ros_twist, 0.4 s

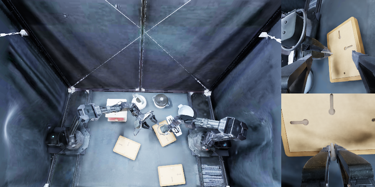R 81 -228 41, -8 18 -98, 90 43 1, 5. L 87 -106 123, -53 -75 -40, -26 59 -76, 64. Camera -215 15 1235, 45 -2 -89, 1 -100 2

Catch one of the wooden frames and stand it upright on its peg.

right_twist: {linear: {x: 0.012, y: -0.029, z: 0.002}, angular: {x: 0.50, y: 0.22, z: 0.00}}
right_gripper: {position: 0.000}
left_twist: {linear: {x: -0.010, y: -0.025, z: -0.021}, angular: {x: 0.00, y: 0.00, z: 0.00}}
left_gripper: {position: 0.064}
